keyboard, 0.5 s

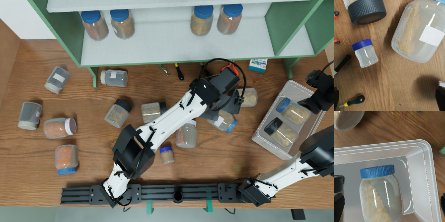R 527 735 335, -23 88 40, 69 -14 71, 92. L 167 734 310, 30 91 30, -24 38 -89, 91. Camera 916, -2 94 35, 100 2 0

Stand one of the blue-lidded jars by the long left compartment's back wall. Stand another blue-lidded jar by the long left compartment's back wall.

R> d25 f17 s18 k8 q5 l3 L> d35 f23 s25 k3 e12 j9
